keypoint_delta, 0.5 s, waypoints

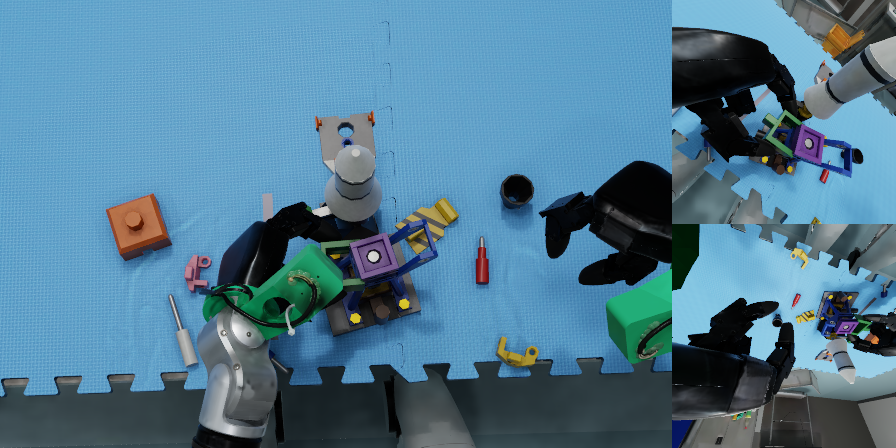R 222 852 223, -33 93 -17, -77 -16 62, 26, tips -3 66 134, -3 99 132, -43 38 56. L -3 938 239, 74 67 5, 9 -2 -100, 47, tips 8 -58 135, 6 -110 136, -37 -38 67. Camera 1040, 0 96 29, 100 0 0

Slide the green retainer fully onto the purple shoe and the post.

R500500500505501496495499504t500501500i500500500 L502501499503498474499499526t499507501i498493501
